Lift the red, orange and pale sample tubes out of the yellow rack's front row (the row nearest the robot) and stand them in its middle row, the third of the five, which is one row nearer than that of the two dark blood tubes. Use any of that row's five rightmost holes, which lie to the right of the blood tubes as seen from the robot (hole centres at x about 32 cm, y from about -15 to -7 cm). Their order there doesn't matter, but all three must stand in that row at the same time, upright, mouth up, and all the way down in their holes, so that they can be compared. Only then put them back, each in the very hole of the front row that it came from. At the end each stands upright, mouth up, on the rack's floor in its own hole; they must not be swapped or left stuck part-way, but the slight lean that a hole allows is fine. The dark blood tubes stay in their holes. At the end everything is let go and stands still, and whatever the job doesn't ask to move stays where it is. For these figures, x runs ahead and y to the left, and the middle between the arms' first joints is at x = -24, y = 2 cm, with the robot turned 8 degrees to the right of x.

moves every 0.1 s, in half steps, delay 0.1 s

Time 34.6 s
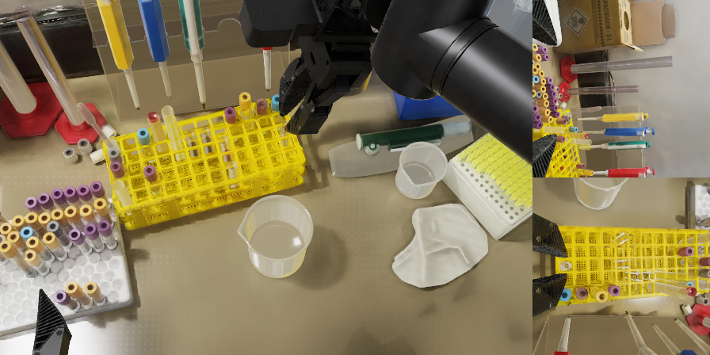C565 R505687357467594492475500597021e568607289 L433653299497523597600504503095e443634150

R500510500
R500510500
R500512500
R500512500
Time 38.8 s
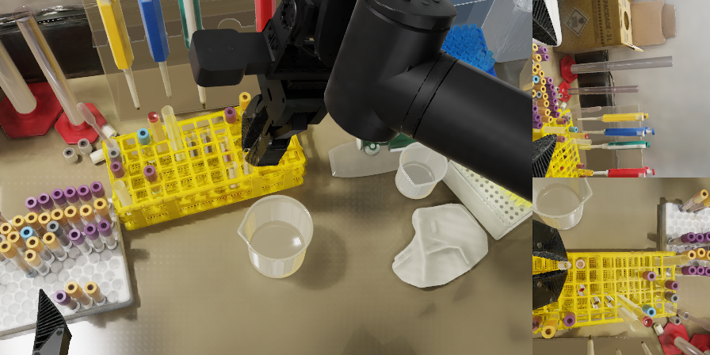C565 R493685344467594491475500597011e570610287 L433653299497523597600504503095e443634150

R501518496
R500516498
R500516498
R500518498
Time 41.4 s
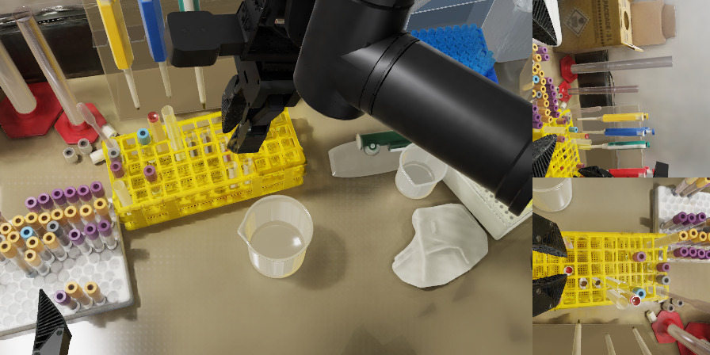C565 R487686350467594491475501597022e558608289 L433653299497523597600504503095e443634150

R493508505
R498510502
R498512500
R496512499
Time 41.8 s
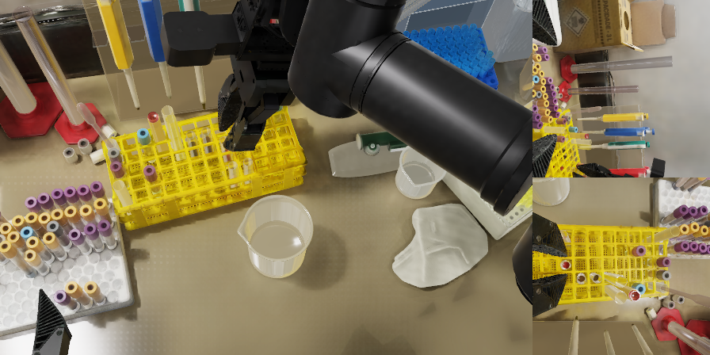C565 R486688352467594491475500597022e555607289 L433653299497523597600504503095e443634150

R496510499
R496510499
R498506500
hold
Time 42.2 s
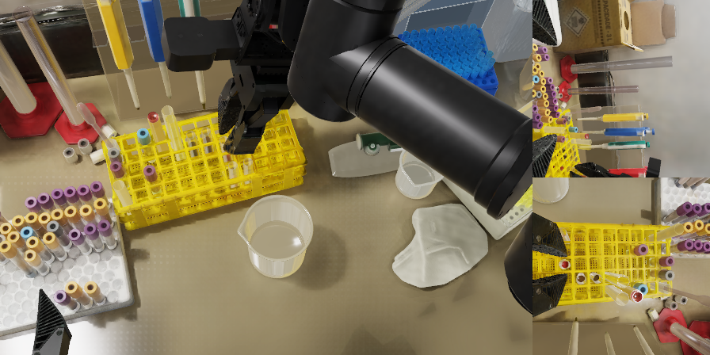C565 R486690352467594491475500597022e553608288 L433653299497523597600504503095e443634150

hold
hold
hold
hold
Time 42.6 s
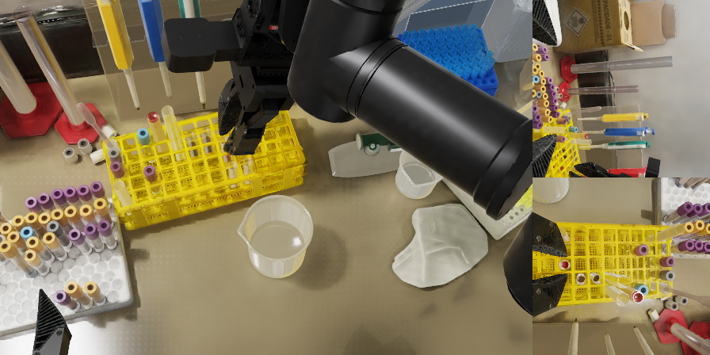C565 R486690352467594491475500597022e553608288 L433653299497523597600504503095e443634150

hold
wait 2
R498498500500500500486
R500498500500500500486
R500498500500500500489
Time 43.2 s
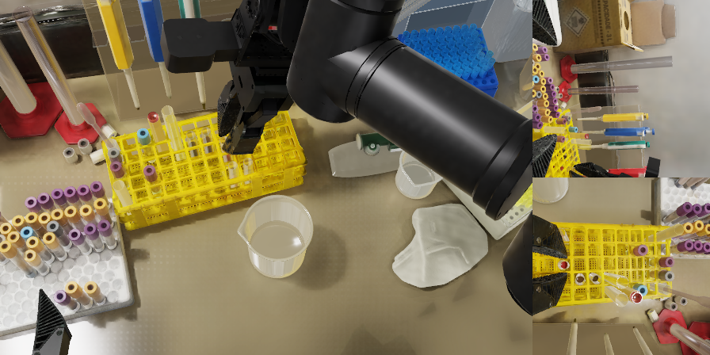C565 R485690351467594491475500597015e553608288 L433653299497523597600504503095e443634150

R500496500
R500484502
R500472502
R499456504502500500504
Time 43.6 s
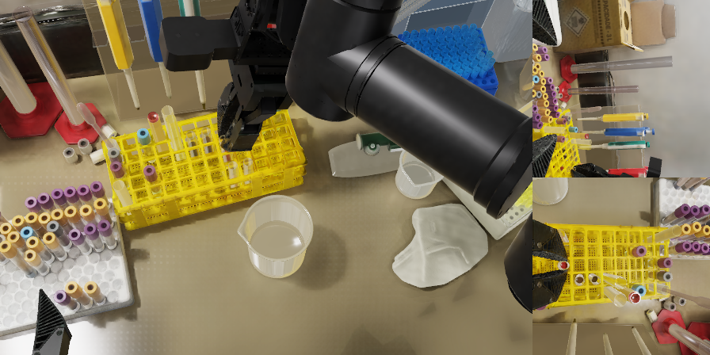C565 R485689351467594491475501597011e554607289 L433653299497523597600504503095e443634150

R499446504
R499440504
R497440504
R499444494
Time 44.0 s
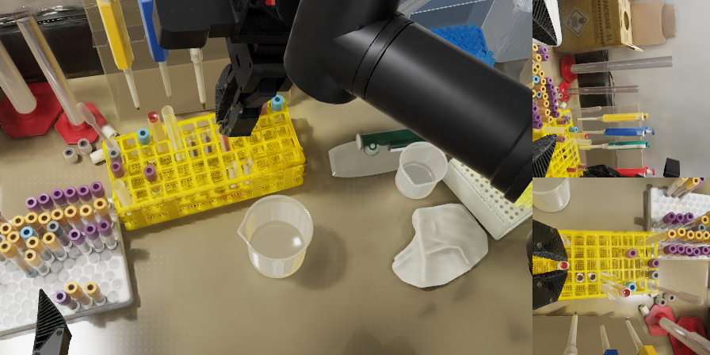C565 R485679351467594491475500597011e557604290 L433653299497523597600504503095e443634150

R498446484
R500468490
R500488498
hold
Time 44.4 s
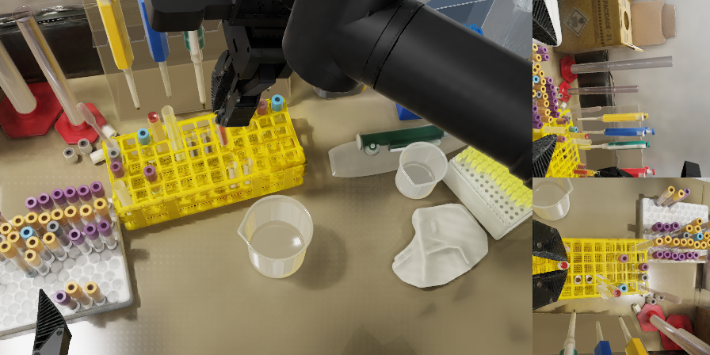C565 R485670349467594492475500597011e561602291 L433653299497523597600504503095e443634150

hold
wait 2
R492496470
R485494441
R487496453
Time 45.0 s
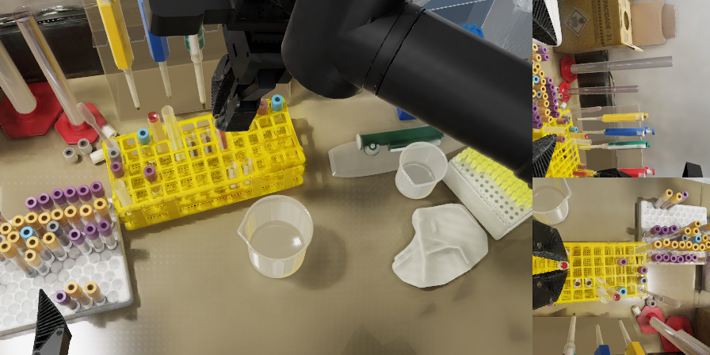C565 R484670346467594492476500597011e562603291 L433653299497523597600504503095e443634150

R495514477
R500530490
R500540490
R501540494
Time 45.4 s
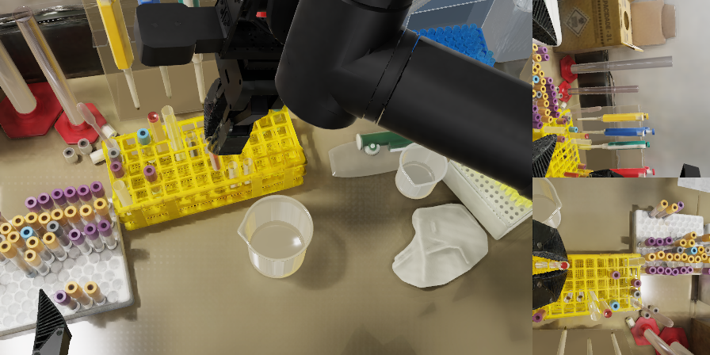C565 R483672341467594492475500597011e565606290 L433653299497523597600504503095e443634150

R500548498
R500552498
R501546496
R501536496
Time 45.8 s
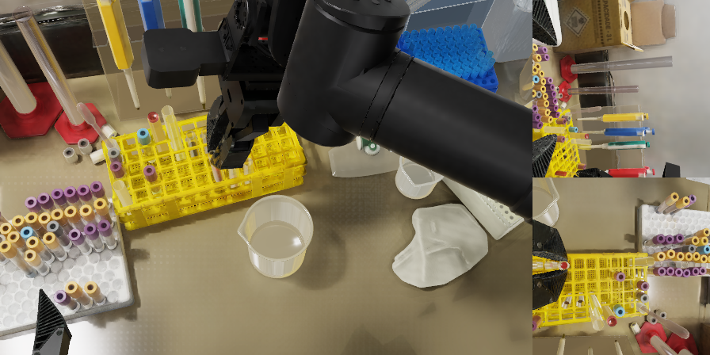C565 R483681341467594492475500597011e564609288 L433653299497523597600504503095e443634150

R498530498
R500526498
R500522498
R500518498
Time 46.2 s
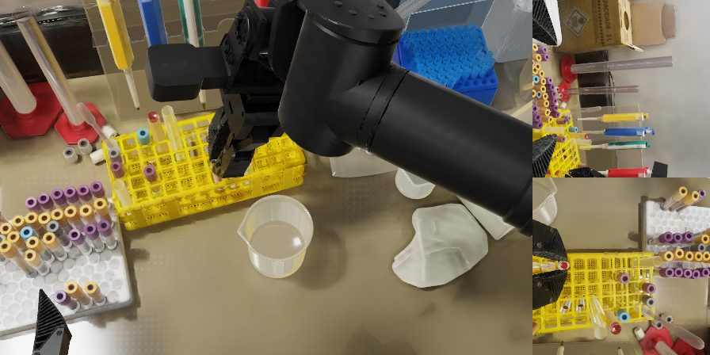C565 R483686341467594492475500597011e563611287 L433653299497523597600504503095e443634150

R498516498
R498516498
R500514498
R500514498
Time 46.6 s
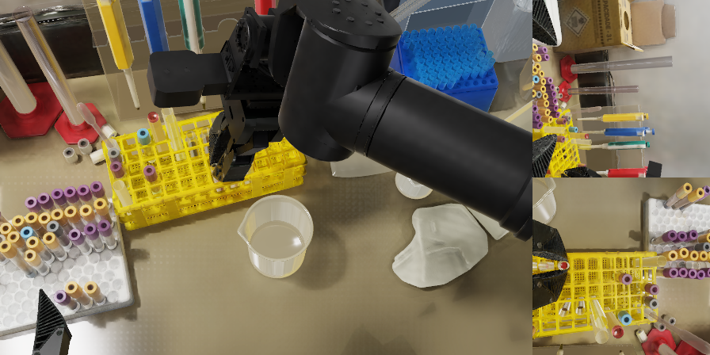C565 R483689341467594492475500597011e562612287 L433653299497523597600504503095e443634150

R500510500
R498506498
R498504498
hold
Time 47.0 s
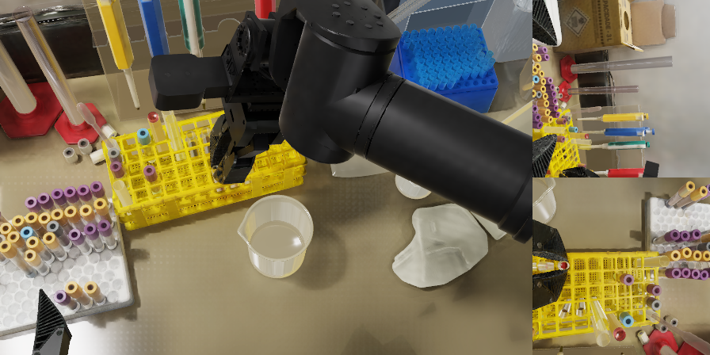C565 R483690341467594492475500597011e562612287 L433653299497523597600504503095e443634150

Re501492504
Re501492504
hold
hold
hold
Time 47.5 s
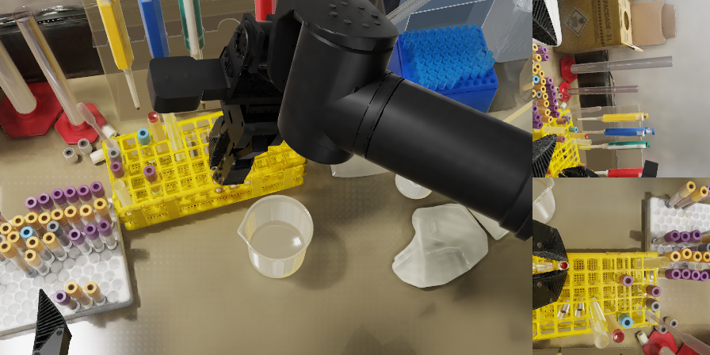C565 R483690340467594492475500597011e562612287 L433653299497523597600504503095e443634150

hold
R500500500500500500514
R502498500500500500511
R500482502500500500508
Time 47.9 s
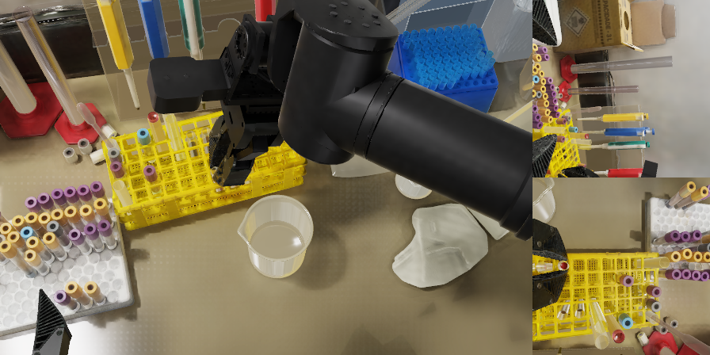C565 R483691340467594492475500597016e562611287 L433653299497523597600504503095e443634150

R497466506
R502440502500500502510
R510422500500500502509
R528410502502500500538
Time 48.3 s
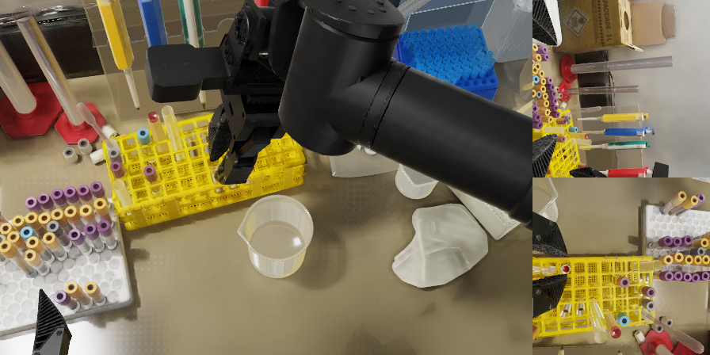C565 R484683339467594490475501597025e565609288 L433653299497523597600504503095e443634150

R539408498504500501534
R549412497504500503540
R554416494502500502540
R535450499502502500532
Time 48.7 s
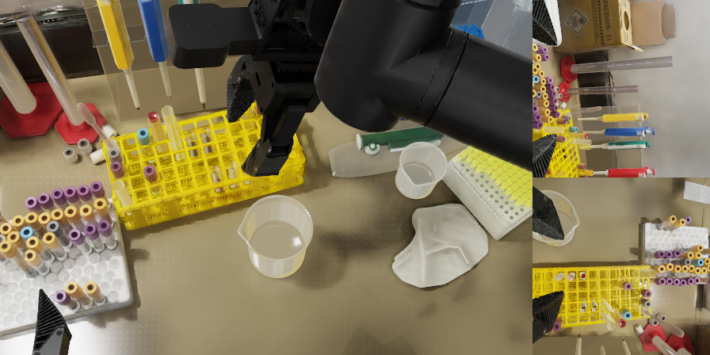C565 R492666337467594491475501597068e574603290 L433653299497523597600504503095e443634150

R510480504502502500520
R498496500500500500509
R496496501
R496496501
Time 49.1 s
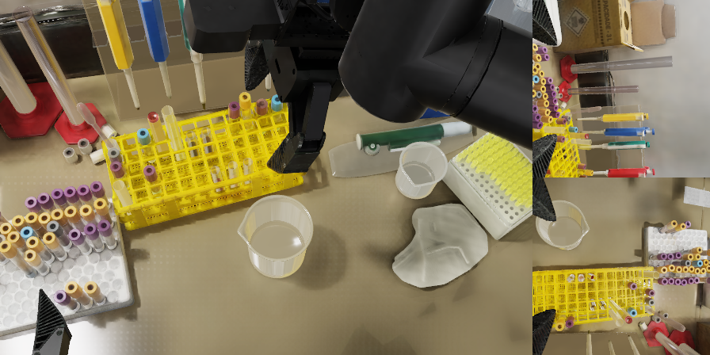C565 R495662338467594492476500597095e578601290 L433653299497523597600504503095e443634150

hold
hold
hold
hold
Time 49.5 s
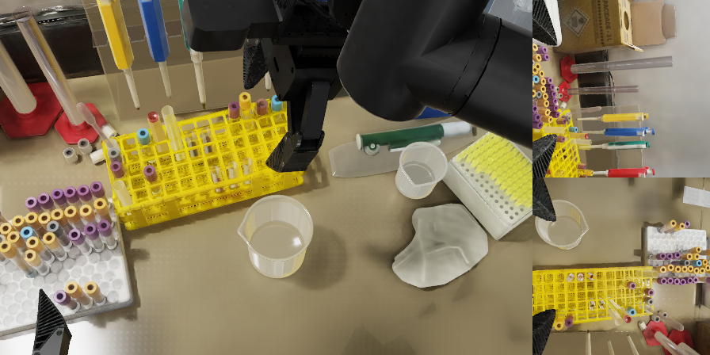C565 R495662338467594492476500597095e578601290 L433653299497523597600504503095e443634150

hold
hold
hold
hold
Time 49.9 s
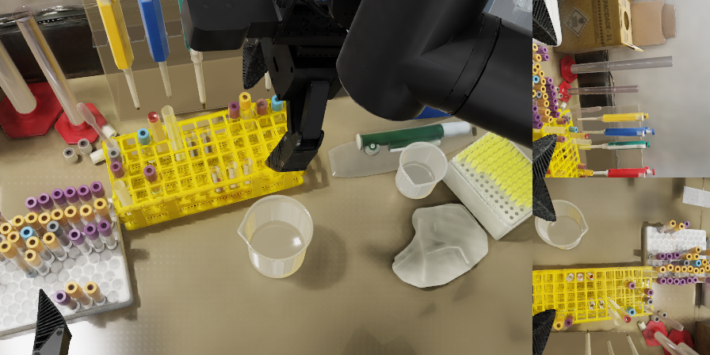C565 R495662338467594492476500597095e578601290 L433653299497523597600504503095e443634150

hold
hold
hold
hold
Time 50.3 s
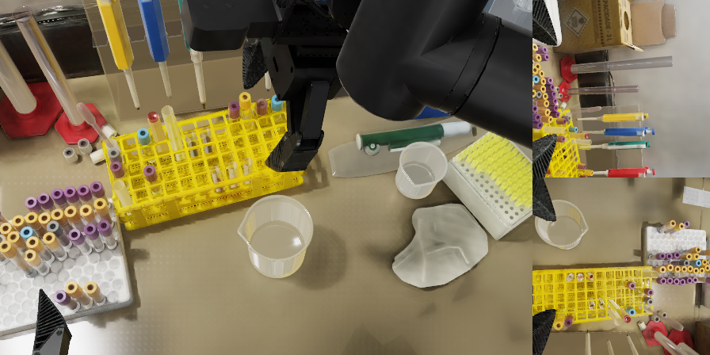C565 R495662338467594492476500597095e578601290 L433653299497523597600504503095e443634150

done
